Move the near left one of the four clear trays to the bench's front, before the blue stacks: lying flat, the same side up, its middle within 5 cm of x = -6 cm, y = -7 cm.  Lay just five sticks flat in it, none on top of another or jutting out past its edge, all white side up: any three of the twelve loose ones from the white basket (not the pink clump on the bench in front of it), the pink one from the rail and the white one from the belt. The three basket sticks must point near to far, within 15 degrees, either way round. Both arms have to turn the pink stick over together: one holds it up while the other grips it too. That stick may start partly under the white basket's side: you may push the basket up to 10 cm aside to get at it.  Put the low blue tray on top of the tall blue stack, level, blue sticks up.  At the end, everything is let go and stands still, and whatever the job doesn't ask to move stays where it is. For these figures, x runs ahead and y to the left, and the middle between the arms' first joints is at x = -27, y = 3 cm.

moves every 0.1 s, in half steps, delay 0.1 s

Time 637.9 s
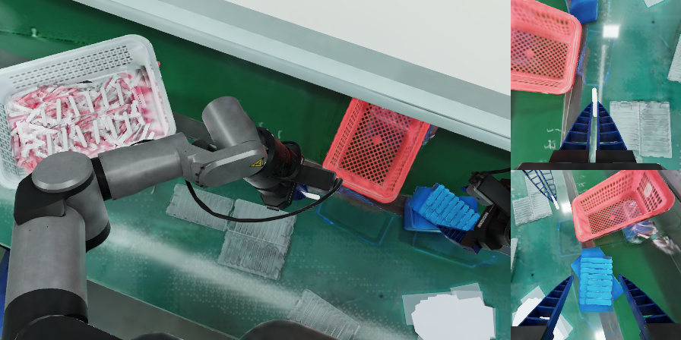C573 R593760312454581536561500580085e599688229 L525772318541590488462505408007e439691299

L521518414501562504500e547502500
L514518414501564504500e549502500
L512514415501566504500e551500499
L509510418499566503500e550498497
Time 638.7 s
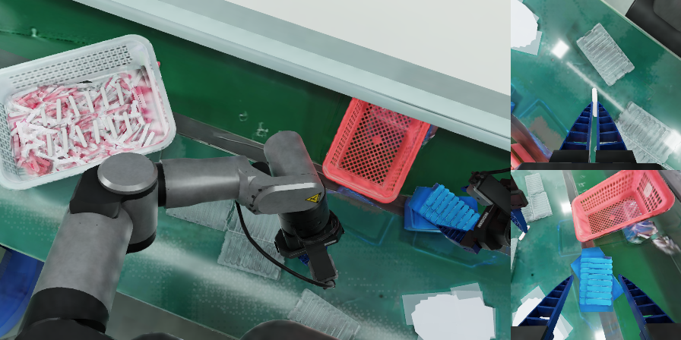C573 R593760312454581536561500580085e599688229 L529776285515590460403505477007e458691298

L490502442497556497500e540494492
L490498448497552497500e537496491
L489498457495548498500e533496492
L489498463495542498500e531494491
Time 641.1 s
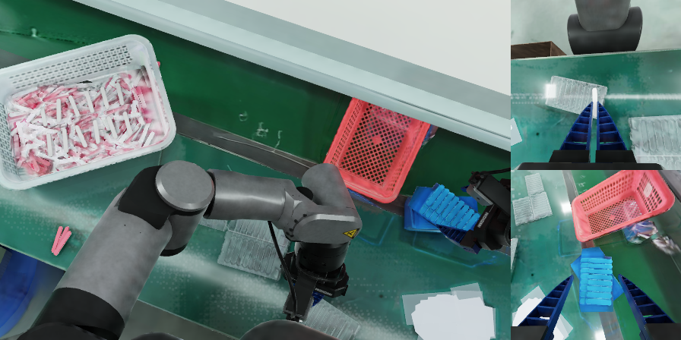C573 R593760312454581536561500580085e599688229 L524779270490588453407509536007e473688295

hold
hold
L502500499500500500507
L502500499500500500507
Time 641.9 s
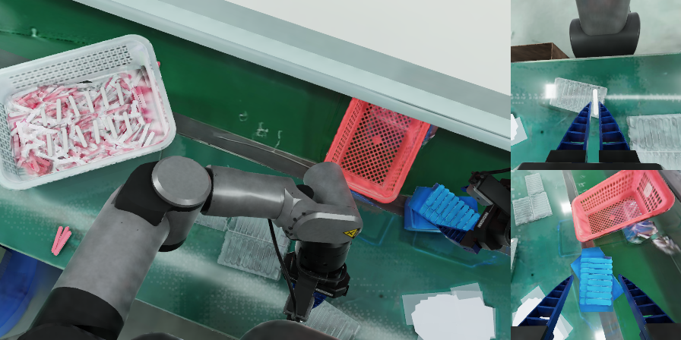C573 R593760312454581536561500580085e599688229 L524775269490588453407509536013e472686297

L497500503
hold
hold
hold
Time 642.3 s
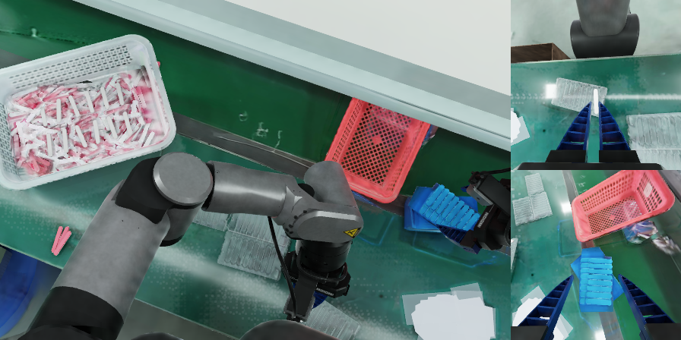C573 R593760312454581536561500580085e599688229 L524775269490588453407509536013e471685298

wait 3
L499500509499496498500e491502503
L494496530498486494500e465506510
L482492564499474490500e428514519
L465490599502462487500e395516522
L436488633506454487500e368514517
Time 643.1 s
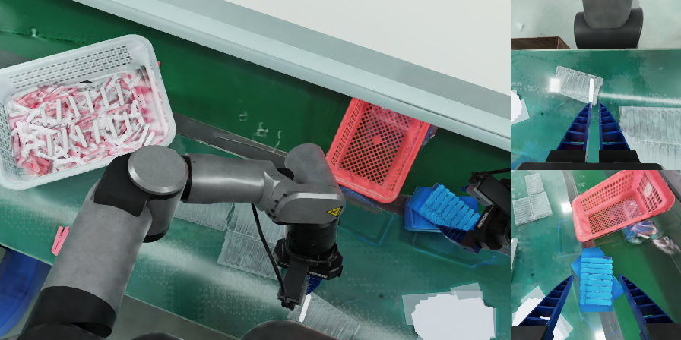C573 R593760312454581536561500580085e599688229 L522774279501588453404514524013e461686300

L399484665513448489500e347506505
L359478683521446493500e336494492
L322470688529448498500e336480479
L298456679536452506500e348466466
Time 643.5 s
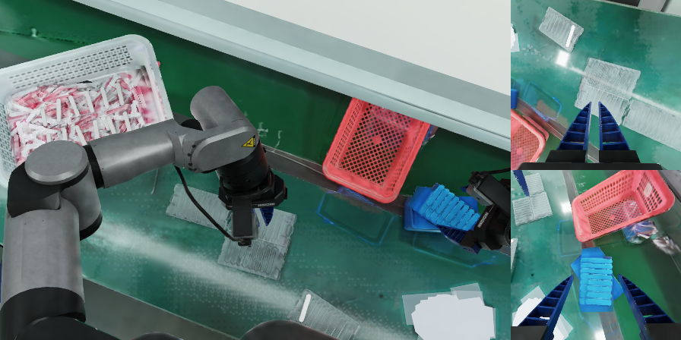C573 R593760312454581536561500580085e599688229 L495769318523593472403520488013e429684300

L292444656538460512500e370454461
L312436623535470515500e396450463
L352442586527480516500e427458468
L411460548516488509500e459472480
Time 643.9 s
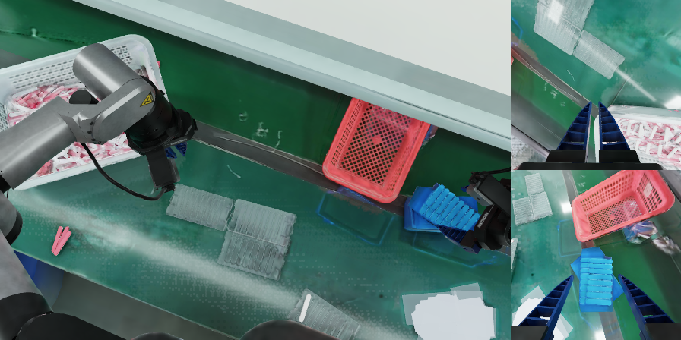C573 R593760312454581536561500580085e599688229 L461758343518598498406517471013e408677294

L464484517506494504500e482490491
L492498501
L499502498
hold
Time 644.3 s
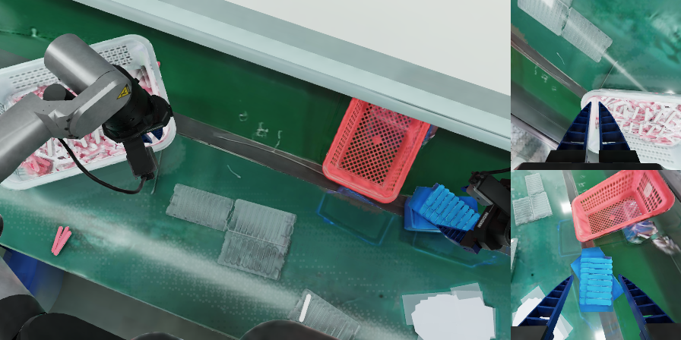C573 R593760312454581536561500580085e599688229 L453754347515599504406515468013e404674292

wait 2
L470526523506496506500e502510499
L401578569519488523500e509526497
L340612586526486538500e516538497
L355594557519492536500e513532495
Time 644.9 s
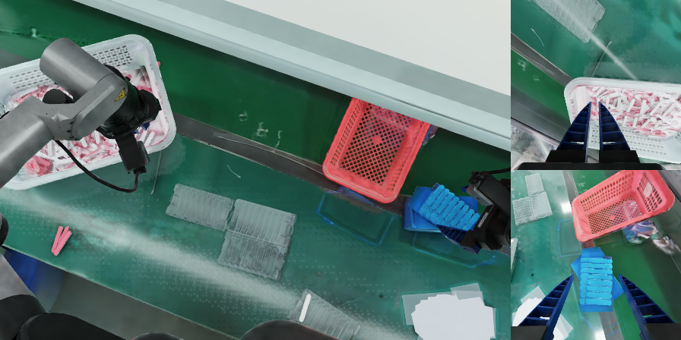C573 R593760312454581536561500580085e599688229 L435767359500599517407506464013e405677292

L428544519506496517500e508516497
L486510503
hold
hold
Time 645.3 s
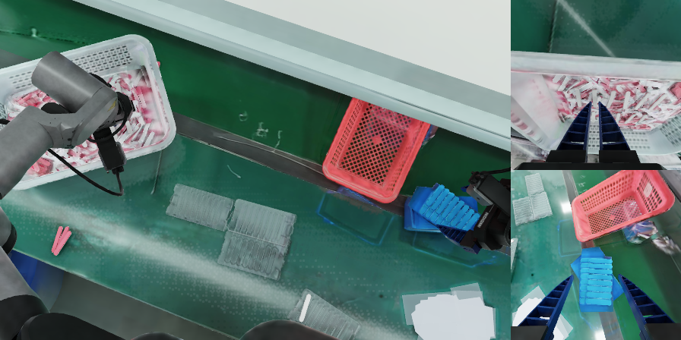C573 R593760312454581536561500580085e599688229 L426772362492598519407500463013e407681292

hold
L502506499500502500508
L502512499500502500508
L499514498500500500505
L497512497
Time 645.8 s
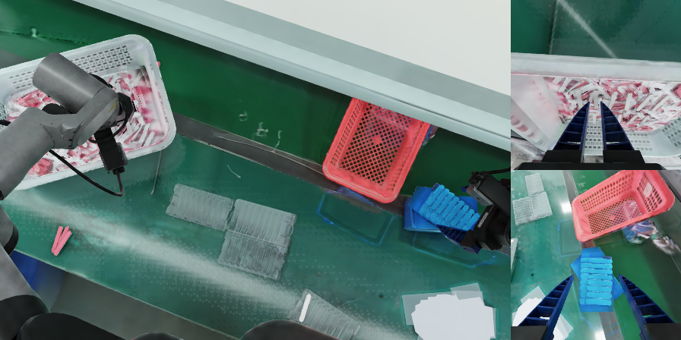C573 R593760312454581536561500580085e599688229 L427774362493598519407500463020e407681292

L497512499
L499512498
L499512498
L499508498
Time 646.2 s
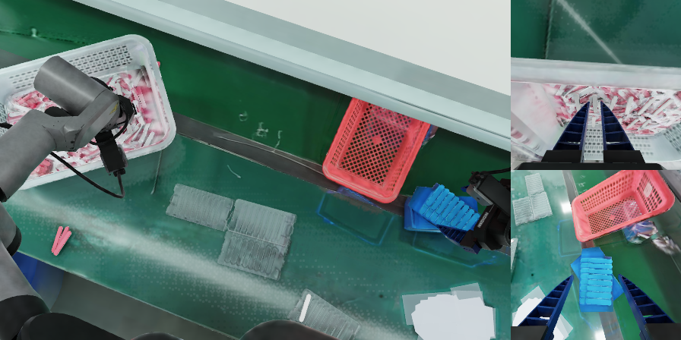C573 R593760312454581536561500580085e599688229 L426776362493598519407501463020e408682292

L499504498
hold
hold
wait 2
L500502500500500500485
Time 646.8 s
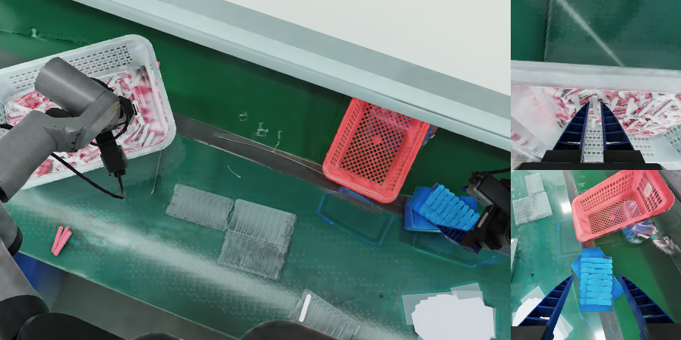C573 R593760312454581536561500580085e599688229 L426776361493598519407500463020e408683292

L500502500500500500485
L502500499500500500493
L501500497
hold
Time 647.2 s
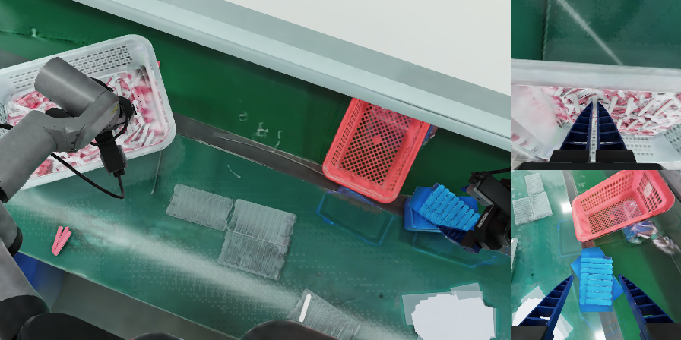C573 R593760312454581536561500580085e599688229 L426776362492598519407500463007e408683292

hold
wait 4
L511484507e501498502
L535440522506502500500e500488506
L565380545515502501500e498476511
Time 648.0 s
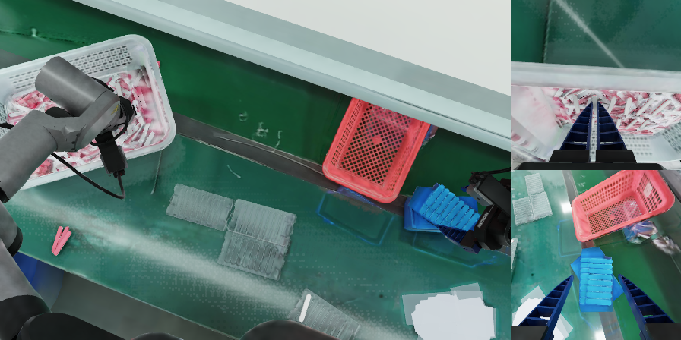C573 R593760312454581536561500580085e599688229 L428772362492598520407500463007e408681292

L569332558524500502500e499466515
L560314557530498502500e496466514
L541330543529496503500e497470510
L524384526520496502500e498480507
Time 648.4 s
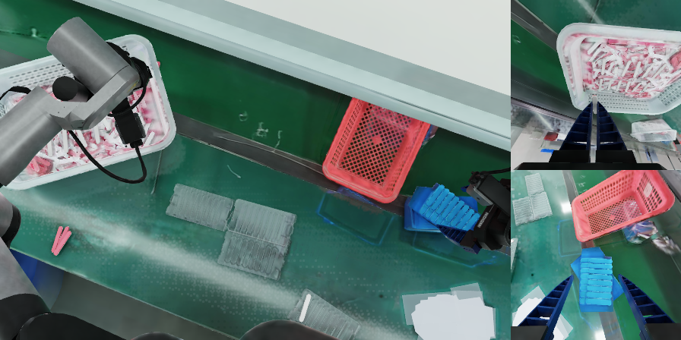C573 R593760312454581536561500580085e599688229 L438743370489594533408503462007e407677294

L511448513511500500500e499490503
L502486506
L499496503
L501496502
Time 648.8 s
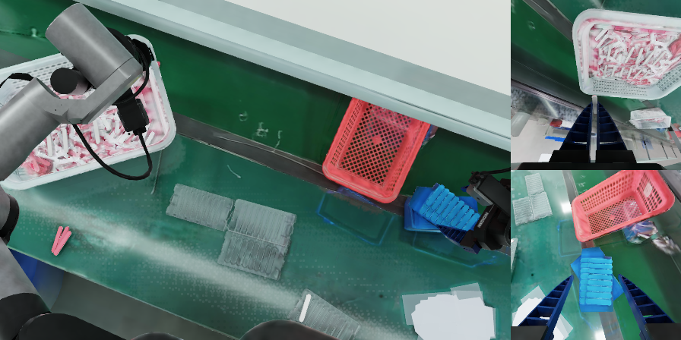C573 R593760312454581536561500580085e599688229 L440733372488591539408505461007e408675295

L501496502
L501496504
L499496504
L499496503
L501496502
L501496504
L501498504
hold
L501498502
L501498502
L511506496e505504502
L538534482496504499500e517518505
L578572458490512501500e534536507
L617600429485518501500e549552508
L651616398485524501500e563562505
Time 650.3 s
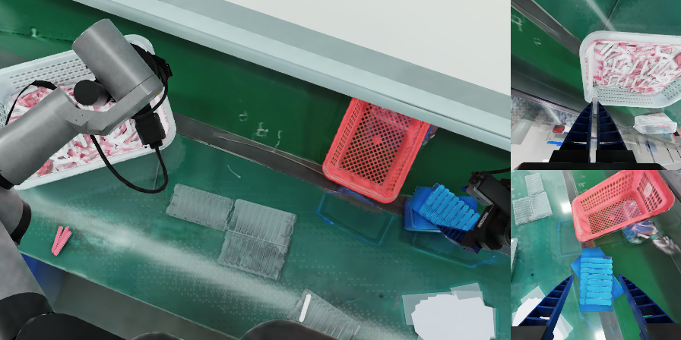C573 R593760312454581536561500580085e599688229 L450743366489593536406503465007e412680295

L674622369485530499500e577568501
L693616339486538496500e587570495
L699598313487542494500e595568488
L698578290488546491500e601564479
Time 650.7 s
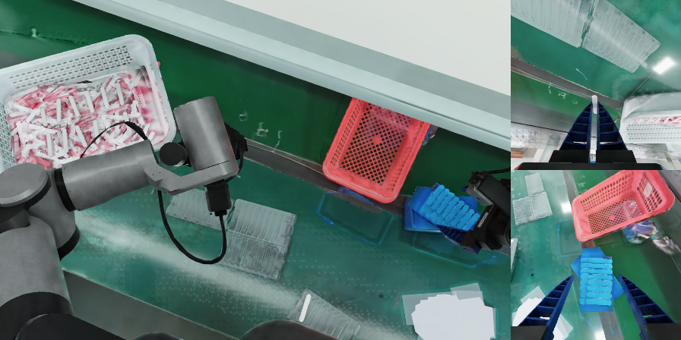C573 R593760312454581536561500580085e599688229 L485767338497596528401501485007e427693295

L682556277492546488500e603556472
L661534271493544486500e599546467
L636514278492544484500e592536466
L605498300494540483500e579526466
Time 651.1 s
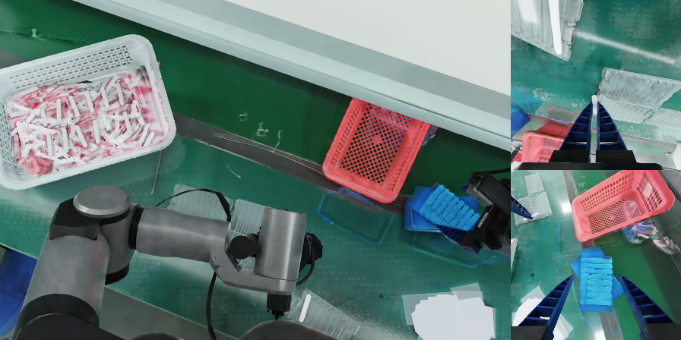C573 R593760312454581536561500580085e599688229 L524778287515597518402512519007e448704288

L578490330497532484500e565518469
L552488371498524488500e550512474
L531490425497516492500e531506485
L512494473499508498500e513502493
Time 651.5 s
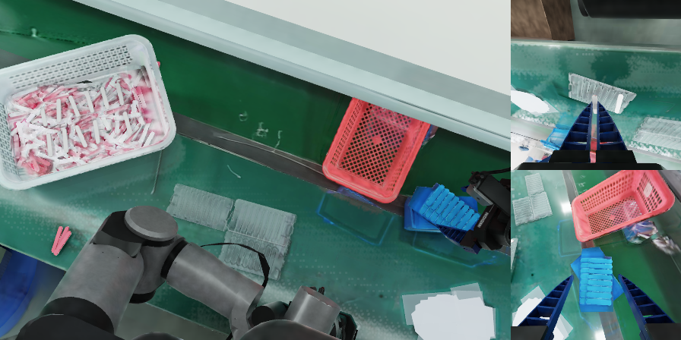C573 R593760312454581536561500580085e599688229 L534777262525596512408520533007e458708283

L506496498
L503498501
hold
L503498503
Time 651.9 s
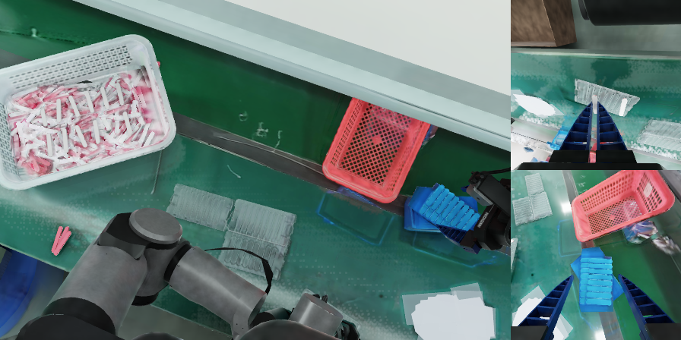C573 R593760312454581536561500580085e599688229 L535776260526596511409520535007e460708283

L503498503
L503498503
L503498503
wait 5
L501506502
L501510502
L501512502
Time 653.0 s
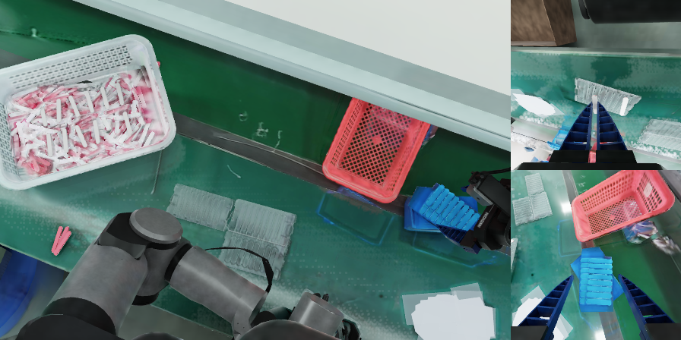C573 R593760312454581536561500580085e599688229 L536777261526596512409521536007e460707283

L500512500e515476524
L500512500e519470529
L500510511
L498510507
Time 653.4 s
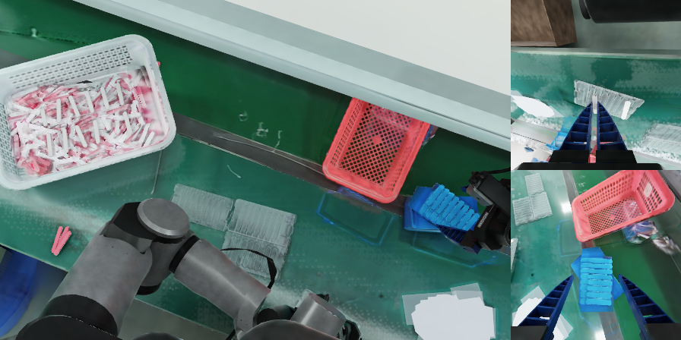C573 R593760312454581536561500580085e599688229 L536779260527596511409521536007e462705286

L499506503
Le505490509
Le505490509
hold
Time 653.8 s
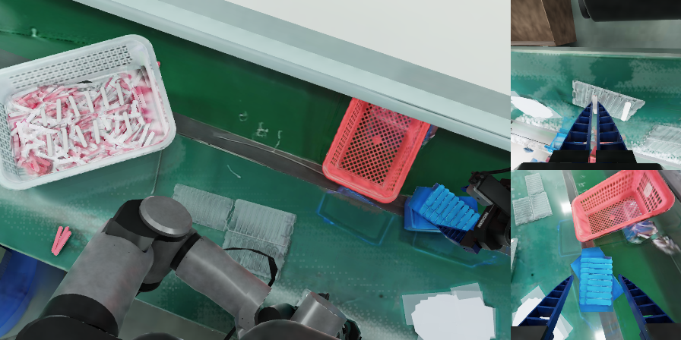C573 R593760312454581536561500580085e599688229 L536779261526596512409521536007e463704287

hold
hold
hold
L498500501500502500507
L498500501500502500507
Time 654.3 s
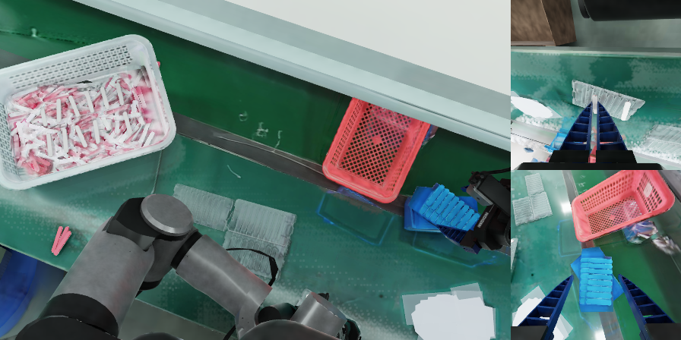C573 R593760312454581536561500580085e599688229 L536780261526596512409521536008e463703288

L500482500500500500505
L501464497e518466526
L504472499e517468524
L501488504
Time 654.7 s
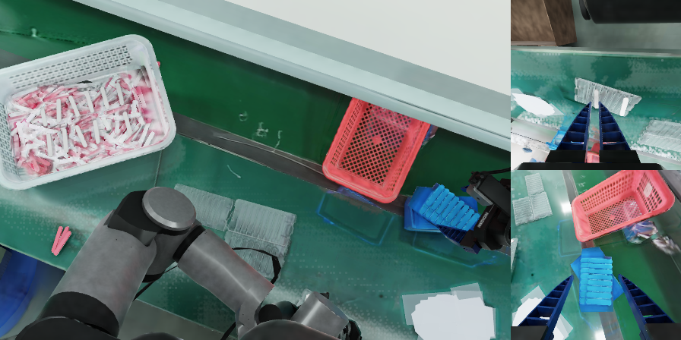C573 R593760312454581536561500580085e599688229 L536775261526596512409521536013e465700289

hold
hold
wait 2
L495502517501498502500e492500503
L480508562502492506500e471496514
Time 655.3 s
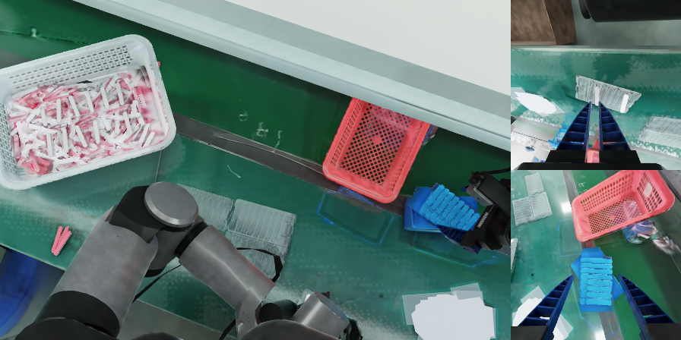C573 R593760312454581536561500580085e599688229 L536775262526596512409520536013e463698292

L455512624502480512500e443490524
L423512680502470516500e416482534
L389504715500464517500e396474535
L354490736500460517500e381464529
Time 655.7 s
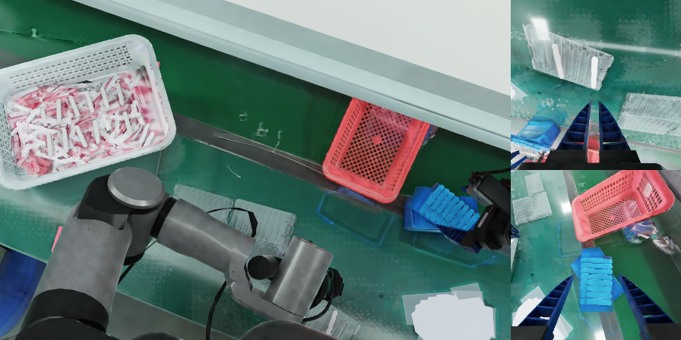C573 R593760312454581536561500580085e599688229 L521777294513598515403510520013e449694296

L324470740501458515500e374454521
L303446729503458509500e375442512
L294426704506462506500e380436502
L304412673510468503500e396434492
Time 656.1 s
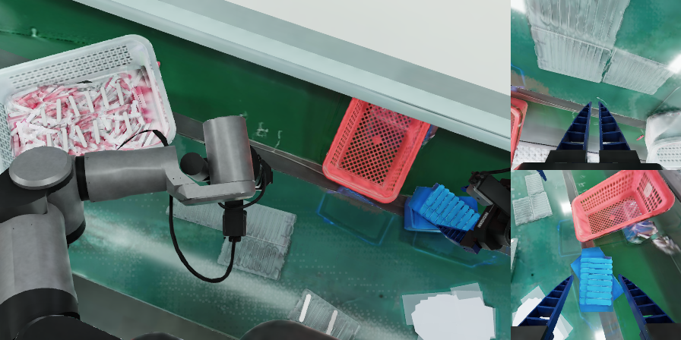C573 R593760312454581536561500580085e599688229 L483767340500598519400502494013e426684299

L330410636511474500500e415440488
L369420597510482499500e436450487
L419448554506490498500e463470490
L469480520e485488495
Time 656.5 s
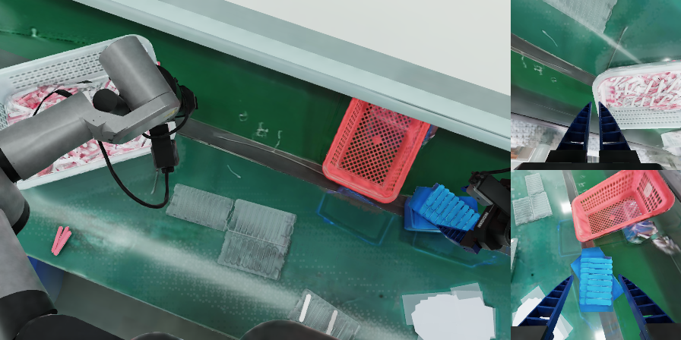C573 R593760312454581536561500580085e599688229 L458753359498597525402502482013e412675298

L494500502
hold
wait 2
L491514503500498500500e499502498
L463548509501494502500e495508493
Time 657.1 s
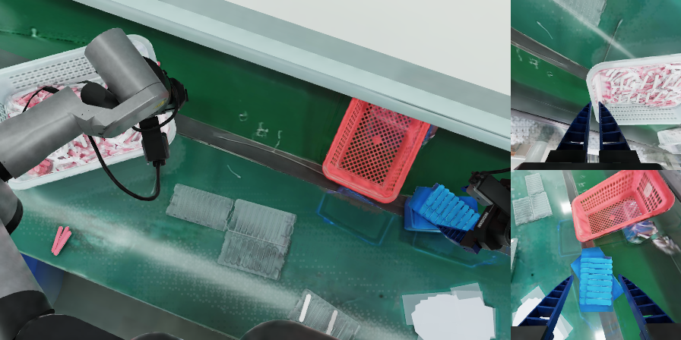C573 R593760312454581536561500580085e599688229 L455751361498597525402503481013e411674297

L427584511499490504500e490514489
L399602508500488506500e486516486
L396590507502488506500e486514486
L422560500502492506500e490510489
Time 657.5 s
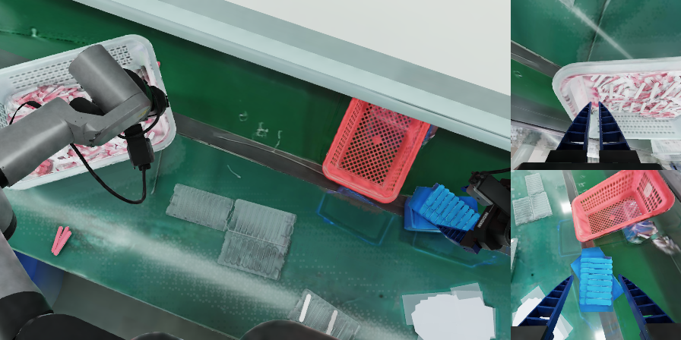C573 R593760312454581536561500580085e599688229 L441767364495596526403502474013e409676296

L463524498e496504495
L491506499
hold
hold
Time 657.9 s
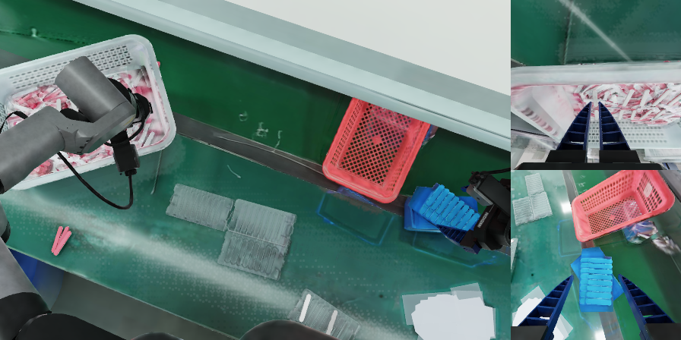C573 R593760312454581536561500580085e599688229 L434772364493596527404500472013e408677294

hold
L498506501500500500507
L498512501500500500507
L499516498498500501505
L501514497
L502510499
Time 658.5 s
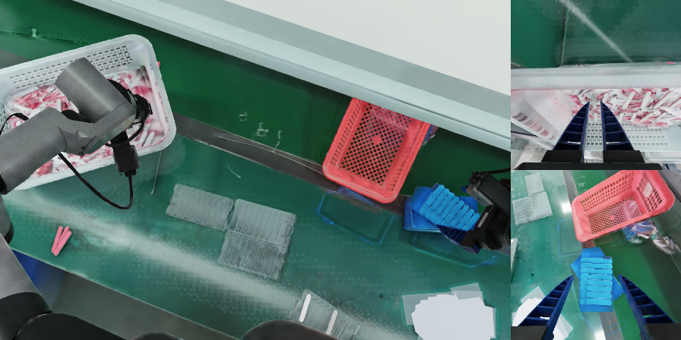C573 R593760312454581536561500580085e599688229 L434774364492596526404500471020e409678294

L503510501
L503510501
L502508499500498500500
hold
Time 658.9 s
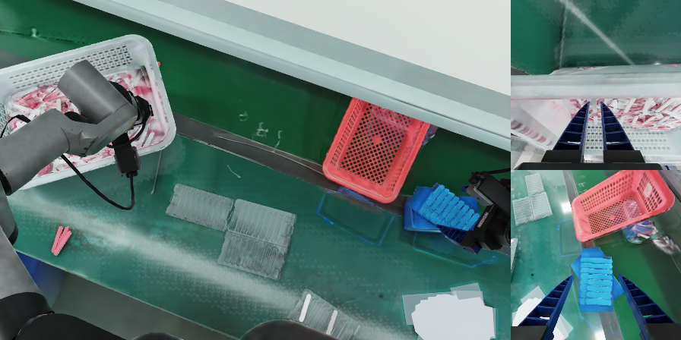C573 R593760312454581536561500580085e599688229 L434776364492596526404500471020e410679295

hold
hold
hold
L501502497500500500485
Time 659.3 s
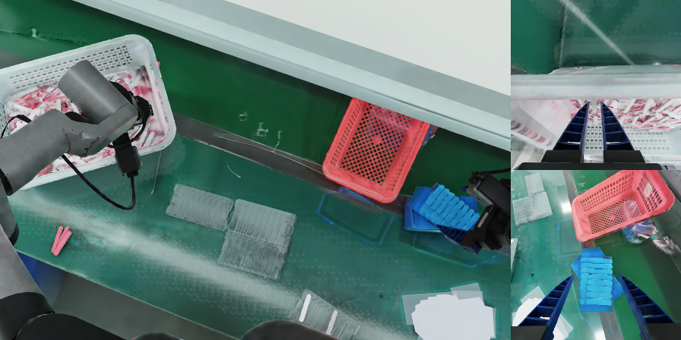C573 R593760312453581536561500580085e599688229 L434776364492596526404500471020e410679295

L501502497500500500485
L501502497500502500493
hold
hold
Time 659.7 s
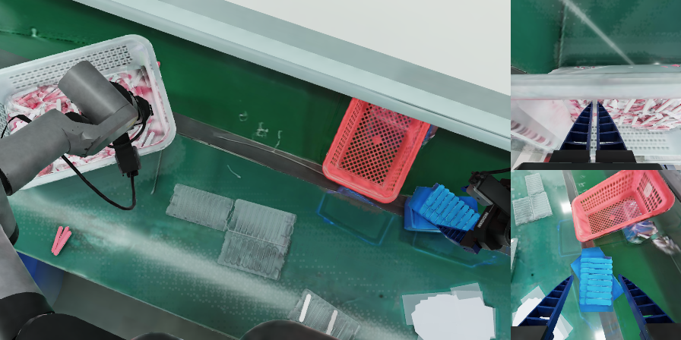C573 R593760312453581536561500580085e599688229 L434776364492596527404500471007e410679295

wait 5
L510488499e501498502
L534456499e497490503
L555410506e496478506
L564370513508500497500e493468509
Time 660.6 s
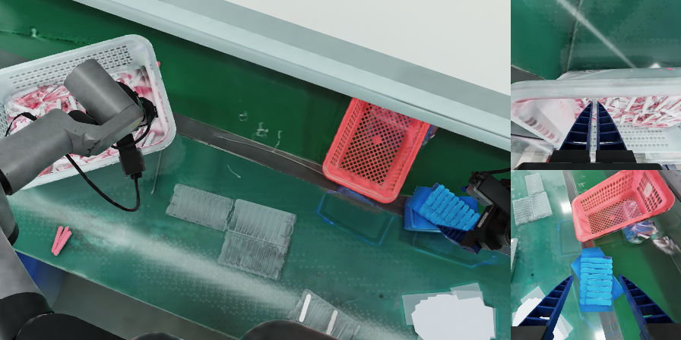C573 R593760312453581536561500580085e599688229 L439769362491597525404499471007e409678295

L556356514512500498500e489466506
L539370509511500502500e491472505
L524410508510500503500e498482505
L510456509506500500500e499490503
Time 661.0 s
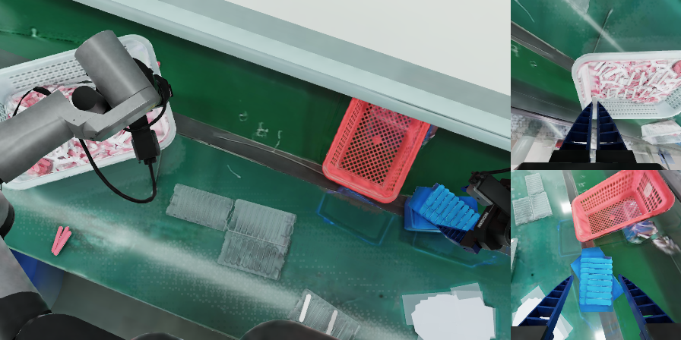C573 R593760312453581536561500580085e599688229 L447748362491595529404499471007e408673296

L500484506
L498492505
L499494504
L498494507
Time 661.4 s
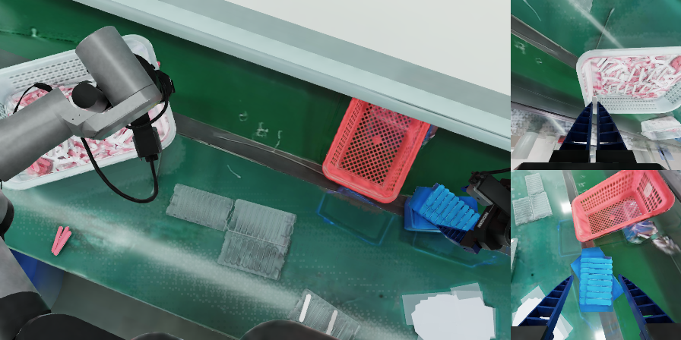C573 R593760312453581536561500580085e599688229 L448745363491595531404500471007e408673296

L498494507
L498494505
L499494504
L499494504
L499496504
L499496504
L499496504
L499496504
L499496504
L499496504
L499496504
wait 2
L511508494e504504501
L538532476496504501500e517518505
L582566444492512501500e537538510
L621590411490518501500e557554512
